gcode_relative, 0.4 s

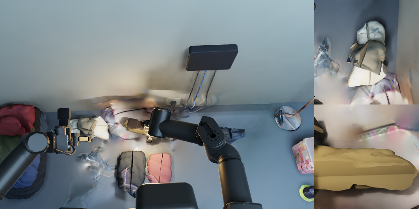R 459 53 23, 14 14 -98, 98 -19 11, 68. L 369 382 200, 26 2 -97, 9 -100 0, 107. Camera 42 19 1328, 41 0 -91, 0 -100 0

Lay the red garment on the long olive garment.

T1 G91 G1 X-12.9 Y-9.4 Z62.6 A0.2 B0.1 C-1.9 S106.6
